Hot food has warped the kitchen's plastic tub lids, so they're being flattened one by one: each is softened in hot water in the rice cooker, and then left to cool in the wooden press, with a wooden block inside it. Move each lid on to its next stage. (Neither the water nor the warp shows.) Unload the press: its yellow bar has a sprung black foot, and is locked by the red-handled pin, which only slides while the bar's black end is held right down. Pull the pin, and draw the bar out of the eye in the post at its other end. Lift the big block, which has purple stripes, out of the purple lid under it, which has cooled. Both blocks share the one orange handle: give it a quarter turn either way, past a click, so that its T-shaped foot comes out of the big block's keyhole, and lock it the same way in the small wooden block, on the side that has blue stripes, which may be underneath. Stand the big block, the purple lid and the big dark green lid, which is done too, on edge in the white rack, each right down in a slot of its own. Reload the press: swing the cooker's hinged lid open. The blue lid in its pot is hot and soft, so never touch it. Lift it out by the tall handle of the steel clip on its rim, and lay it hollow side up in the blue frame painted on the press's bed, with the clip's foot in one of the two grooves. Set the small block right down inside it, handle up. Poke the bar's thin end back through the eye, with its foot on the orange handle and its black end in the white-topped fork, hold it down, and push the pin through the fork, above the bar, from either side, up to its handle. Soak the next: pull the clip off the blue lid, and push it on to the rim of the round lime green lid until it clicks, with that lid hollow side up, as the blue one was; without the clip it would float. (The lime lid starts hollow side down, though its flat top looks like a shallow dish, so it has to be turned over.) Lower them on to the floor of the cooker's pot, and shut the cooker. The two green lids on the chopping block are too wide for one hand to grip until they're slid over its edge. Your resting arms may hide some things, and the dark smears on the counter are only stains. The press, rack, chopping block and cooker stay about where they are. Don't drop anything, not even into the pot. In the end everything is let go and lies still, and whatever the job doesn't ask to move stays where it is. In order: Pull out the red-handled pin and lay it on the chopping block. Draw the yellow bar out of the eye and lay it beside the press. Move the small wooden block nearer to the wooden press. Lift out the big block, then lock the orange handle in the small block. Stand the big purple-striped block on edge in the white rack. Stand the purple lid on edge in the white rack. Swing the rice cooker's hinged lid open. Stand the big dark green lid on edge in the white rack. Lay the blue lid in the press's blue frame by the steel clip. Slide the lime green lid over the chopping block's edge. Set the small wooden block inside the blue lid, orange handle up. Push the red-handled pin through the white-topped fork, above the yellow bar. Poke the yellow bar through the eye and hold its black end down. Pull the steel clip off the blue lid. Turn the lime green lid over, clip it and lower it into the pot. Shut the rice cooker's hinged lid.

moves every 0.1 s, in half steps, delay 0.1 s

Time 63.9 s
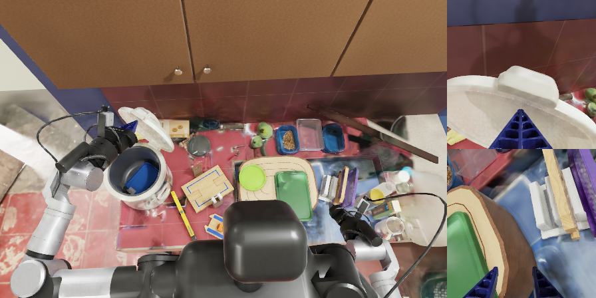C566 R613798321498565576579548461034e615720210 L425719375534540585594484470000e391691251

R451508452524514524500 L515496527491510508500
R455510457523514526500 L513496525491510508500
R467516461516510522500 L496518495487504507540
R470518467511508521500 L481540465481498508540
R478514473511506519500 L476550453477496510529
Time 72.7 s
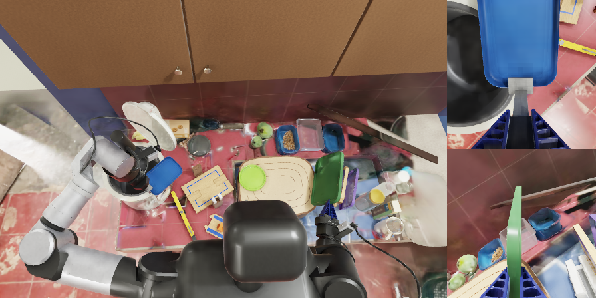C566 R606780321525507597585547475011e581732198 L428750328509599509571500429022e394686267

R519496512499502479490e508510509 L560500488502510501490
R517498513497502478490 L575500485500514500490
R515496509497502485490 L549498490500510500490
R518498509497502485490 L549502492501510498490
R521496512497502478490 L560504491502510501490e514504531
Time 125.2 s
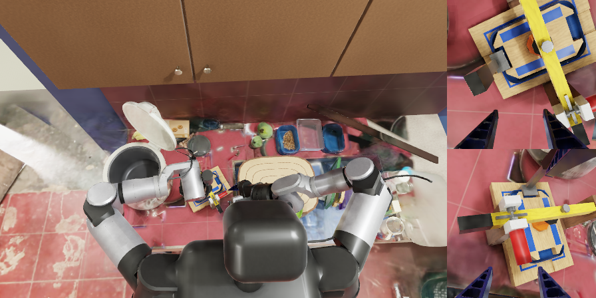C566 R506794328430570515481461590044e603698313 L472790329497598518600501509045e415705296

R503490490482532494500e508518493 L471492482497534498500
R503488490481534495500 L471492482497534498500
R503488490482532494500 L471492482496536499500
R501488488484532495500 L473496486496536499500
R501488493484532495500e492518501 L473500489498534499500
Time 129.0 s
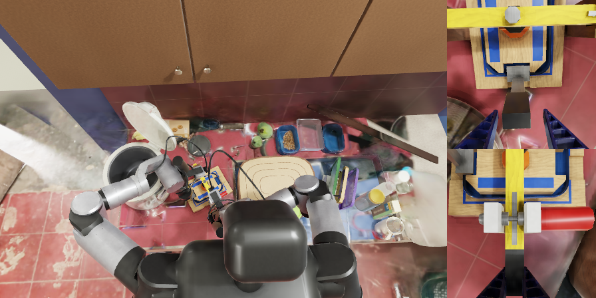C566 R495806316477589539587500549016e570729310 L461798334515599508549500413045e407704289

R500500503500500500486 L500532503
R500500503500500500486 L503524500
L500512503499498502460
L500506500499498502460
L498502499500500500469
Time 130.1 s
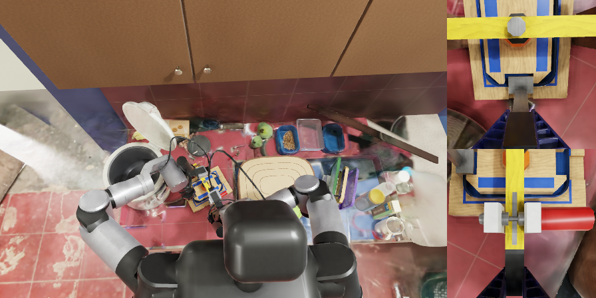C566 R495806316477589539587501550016e570729310 L462803335514599508549500413022e410707291

L481500488
L474502485
L471502485
L471500485
L477500484
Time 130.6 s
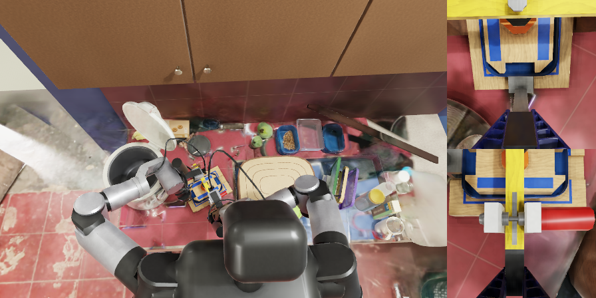C566 R495806316477589539587501550016e570729310 L458803333514599508549500413022e407705288

L469498481
L464494477
R500500500501500498526 L480468474
R500500500501500498526 L501444476
R505462496498502503514 L513434480
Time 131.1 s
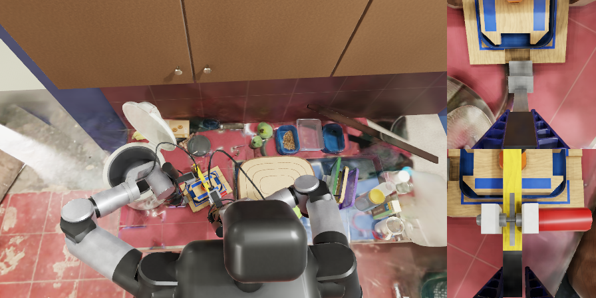C566 R496806317478589540587500549029e571728310 L451799327514599507550499413022e402701283

R510424490497502508500 L513438483e486474482
R524436486493504522500 L515450484e490484487
R538470474488506531500 L518458486
R553490468484508533500 L518464486
R547490466485508536500 L522464492503500500490
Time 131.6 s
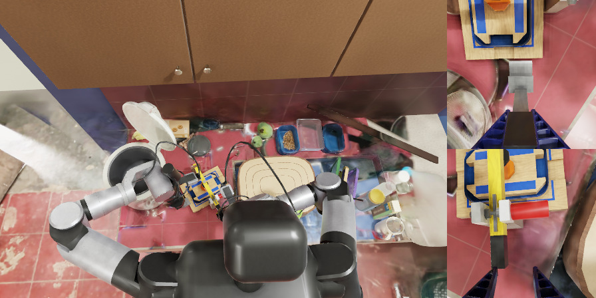C566 R503796316466587537589516544035e587724309 L455786322514599507550499413022e400695280

R550492468483510535500 L520466490
R550492465483510535500e629482415 L520466490
R552490469485510536500e619472405 L519466492502498501490
R553490468485510536500 L521466493
R553490471483510535500 L522466492
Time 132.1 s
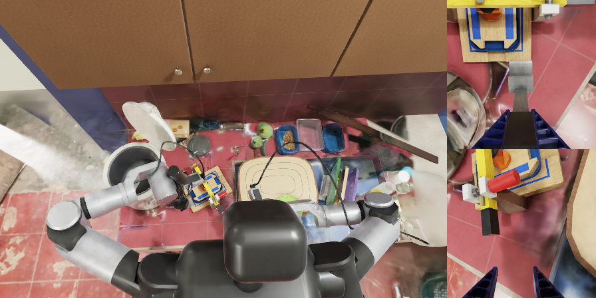C566 R517794310443576530581549531035e619719291 L460778319513599508551500414022e400692281

R552492469483510535500 L523466490
R554494476486512535500 L523466490
R554496476485514532500 L522468492
R554500479487516530500 L522468492501498498490
R552502479489516530500 L523466490
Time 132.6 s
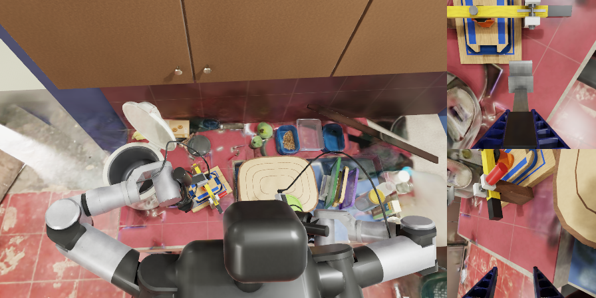C566 R530791304424558529564575516035e634707271 L465770316514599508552500414022e401689283

R552508482492520529500 L522466492
R549508485494522528500 L522468492
R547512486495524526500 L514480495
R544512489496524525500 L506492499
R543516490497528523500
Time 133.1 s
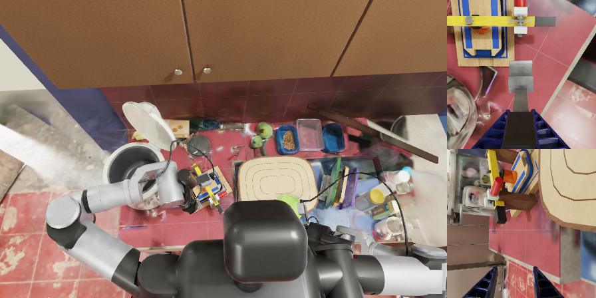C566 R543793301418539541544590503035e636710253 L469764314514599508552500415022e403687285

R542518492500530520500
R540522491501532518500
R541524493502532517500
R538528494502534517500e470544451
R535528497503538515500
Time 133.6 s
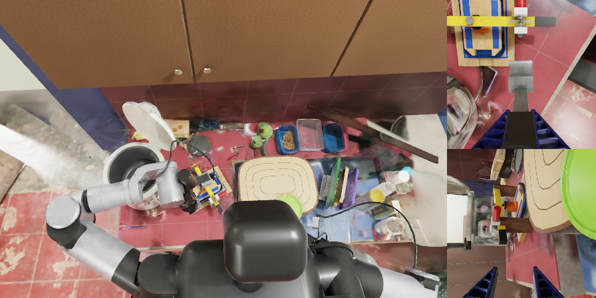C566 R555798300428523565526596495035e630721237 L469764314514599508552500415022e403687285

R533530493505538514500
R536530495505538514500
R537530498505536514500
R532526497504532511500
R522518497502524507500
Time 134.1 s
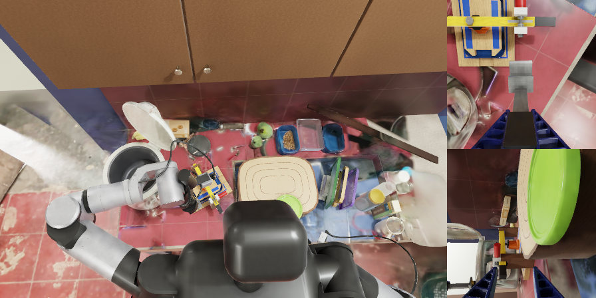C566 R564806299450513586513599493035e619732227 L469764314514599508552500415022e403687285

R513516500502516507500
R509516502503512510500
R506516505501510508500
R502514504501508506500
R500510503502508507500
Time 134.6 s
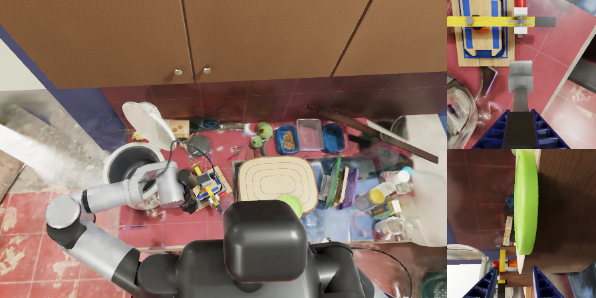C566 R567810299458510590508599493035e612738226 L469764314514599508552500415022e403687285

R500508503501508508500
R500510503499508507500
R500508503501506506500
hold
hold
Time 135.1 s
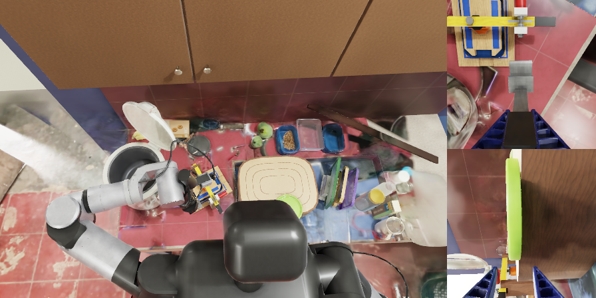C566 R568813300463508593503600493035e607742226 L469764314514599508552500415022e403687285

R494496501
R494496501
R496496502
R496496502
R496496502
R497498500
hold
hold
R497498500
R497498500
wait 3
R493498515508500503500
R491498528514500505500
R487502533510500503500
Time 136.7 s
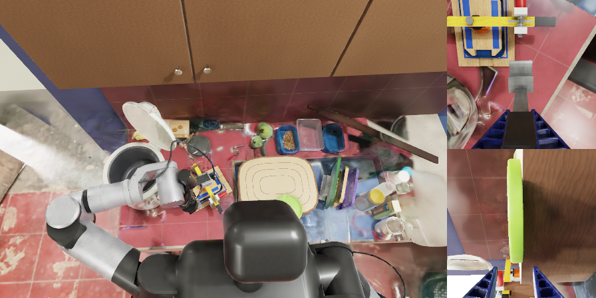C566 R568812302464503593500600497035e605744228 L469764314514599508552500415022e403687285

R487504533
R490500525
R497496518
R499498507501500498465
R502498504501500498465
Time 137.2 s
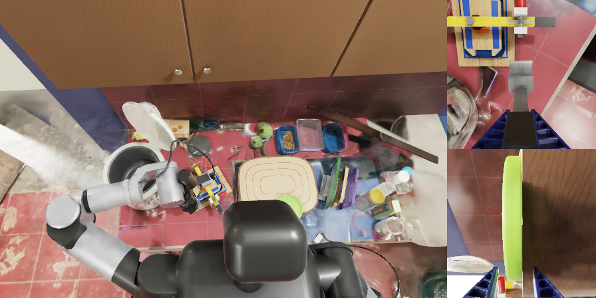C566 R565813307463500593499600499028e603748232 L469764314514599508552500415022e403687285

R503500502500500500480
R503500502500500500489
R503500502501500498489
R502500501501500498489
hold
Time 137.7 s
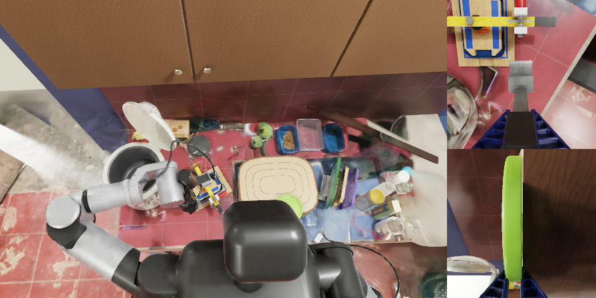C566 R565813308463500593500600500012e603747232 L469764314514599508552500415022e403687285

hold
R500476503
R499454502
R483450509499490502490
R463456522499480502490
R448464531502472501490e533484523
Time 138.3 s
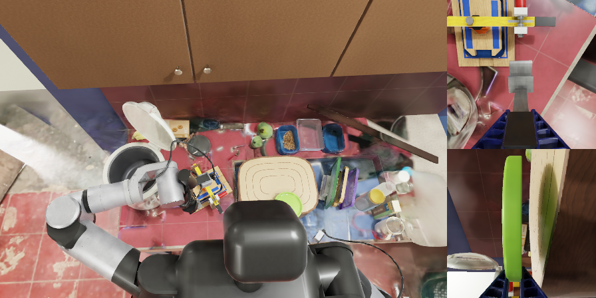C566 R563805310459501591501600499012e609742230 L469764314514599508552500415022e403687285

R439470533502468501490e526492538
R459478529502478501490
R455478528502476501490
R444478530500470500490
R455478528502476501490
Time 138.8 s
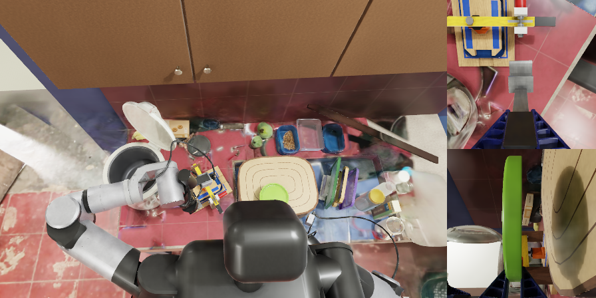C566 R550799317438500579500600499012e616740239 L469764314514599508552500415022e403687285

R453480524500476500490
R446480527498470499490
R456476527503476500490
R455480526503476500490
R446482527500472500490
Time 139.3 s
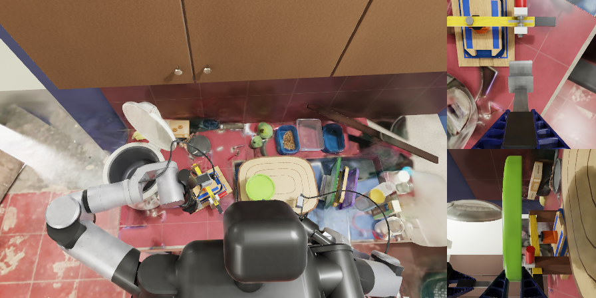C566 R538794324422500563500600500012e619739254 L469764314514599508552500415022e403687285

R459482527501478498490
R459484524500476497490
R449482529498470499490
R459482529503478500490
R458484525503476500490
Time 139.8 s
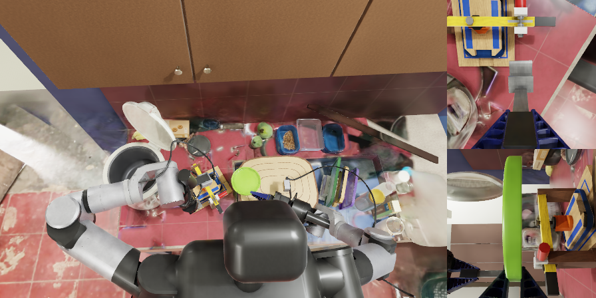C566 R526789332410500544500600500012e617737271 L469764314514599508552500415022e403687285

R449484526498470499490
R458480531501478498490
R458484525501478498490
R452486526500472500490
R458482528503476500490
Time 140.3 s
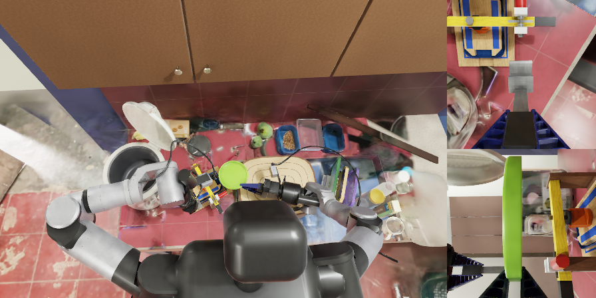C566 R514784338402500522499600499012e609736286 L469764314514599508552500415022e403687285

R483496515546490490490
R498504503588498485490
R503500500601500485490
R503498500602502486490
R501496498601502487490
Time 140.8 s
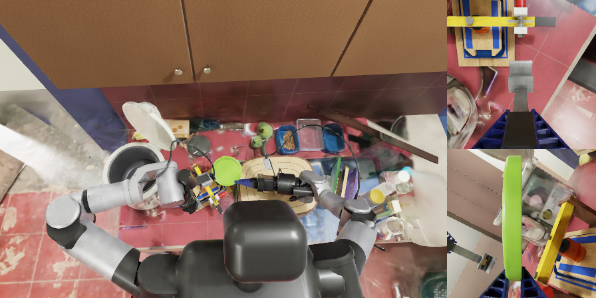C566 R510783341401501514509580559012e605736291 L469764314514599508552500415022e403687285

R501498498599500486490
R502498501599500486490
R502498501599500486490
R498496499599500486490
R500496500601502487490
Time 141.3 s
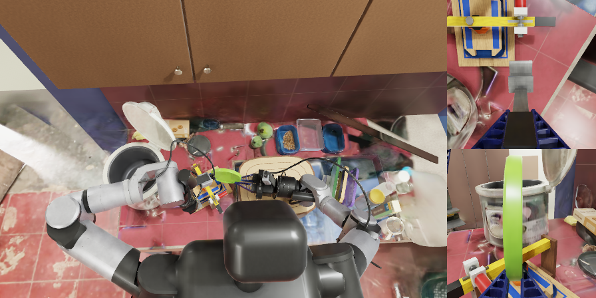C566 R510783341401501514514496599012e607740283 L469764314514599508552500415022e403687285

R501498498601502487490 L514500508
R501500498599502486490 L525500517500500503490
R500498500556500493490 L517500513
R502498501548500494490 L514500511
R503500502563502491490 L516500512
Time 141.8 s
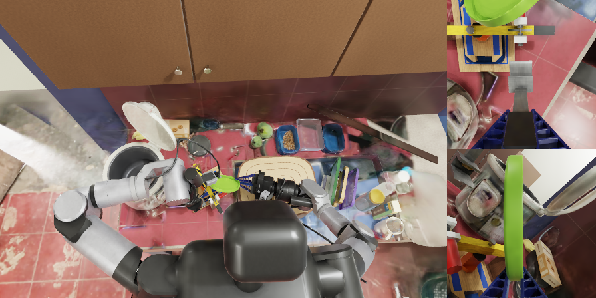C566 R510782341401500514509425566012e605745277 L473764316513599508552500414022e406689290

R503502500559502493490 L519500515
R503502500532502495490e498502496 L507500511
R503502502524502496490e500500500 L507500508
R500502497535498494490 L507502508
R500500500538500494490 L511502509
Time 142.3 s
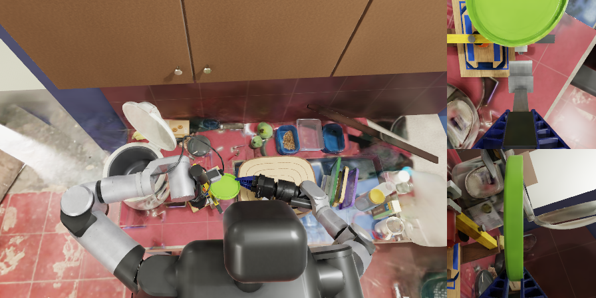C566 R510782341401500514504404529012e603747275 L477764318513599508552500414022e409690293

R503500502536502495490 L508500509
R503500500536500495490 L510500510500498503490
R503504500525500497490 L507500508
R502502501510502497490 L502500504
hold
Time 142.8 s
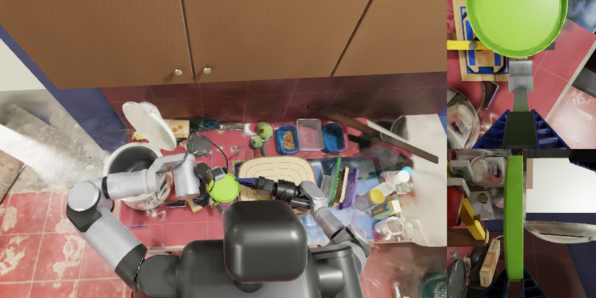C566 R510782341401500514500400500012e600749274 L479764319512599508552501415022e412691296

hold
hold
R504502498
hold
hold
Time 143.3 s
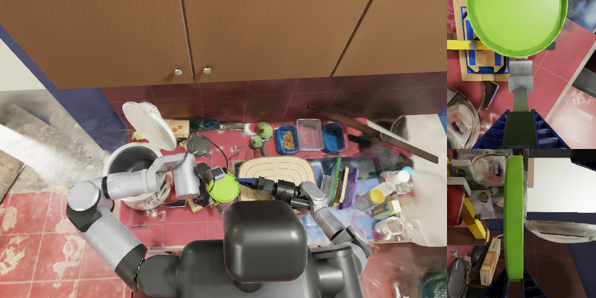C566 R510782341401500515500400500012e600749274 L479764320512599508552501415022e412691296

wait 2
L505500506
L513500513
L519498512
L517498511
L517500511
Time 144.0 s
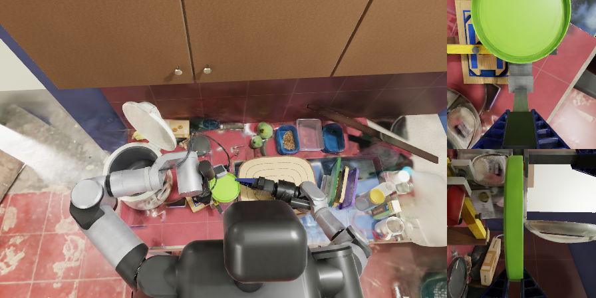C566 R511782341401500515500400500012e601749274 L481764322512599508552501415022e414691298

L518500509
L518498509
L518500509
L517500511
L515500507
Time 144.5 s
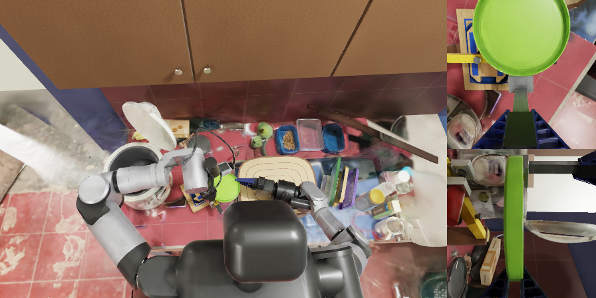C566 R511782341401500515500400500012e601749274 L485764324511599508553501415022e418692301

L512498507
L515498507
L517498508
L517498508
L511498506
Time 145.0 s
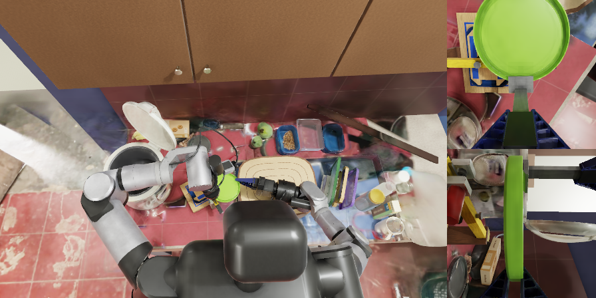C566 R511782341401500515500400500012e601749274 L487764326511599508553501415022e420693303

L508498503
L504498501
L504498501
L504498501
L504498501
L504498501
L504498501
L504498501
L503498500
L503500500
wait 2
R498500499500498500523
R498500499500498500523
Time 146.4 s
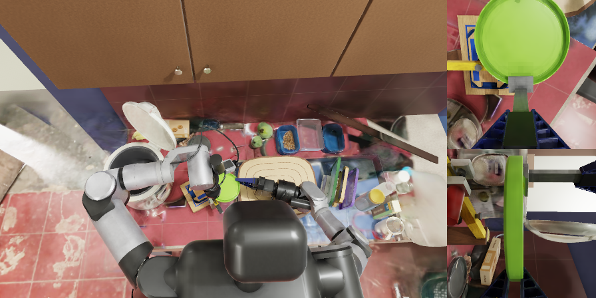C566 R511782341401500515500400500015e601749274 L488764326511599508553501415022e421693303

R500500503500500500517
R502500504
R502500504
R502498504
R502498504
R520498500
R540498498
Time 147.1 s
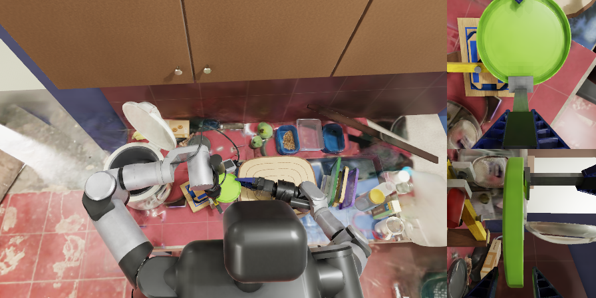C566 R511783340401500514500400500034e601749274 L488764326512599509552501415022e420692303

R546500500 L473488499498496499490
R539500502 L446476498498490499490
R537500501 L433468501501488498490
R526500502 L463480499501494498490
R528500504 L463482502501492498490
